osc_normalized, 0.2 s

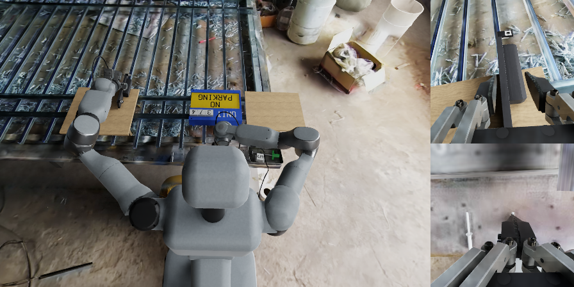R 453 -36 14, 13 0 -99, -2 -100 0, 2. L 788 535 194, 73 8 -68, -4 -99 -16, 36. Camera -197 8 1206, 51 -1 -86, 2 -100 3

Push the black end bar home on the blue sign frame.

[-0.001, -0.002, -0.001, 0.000, 0.000, 0.000, 1.00, 0.004, 0.036, 0.007, -0.024, 0.020, 0.038, 0.26]
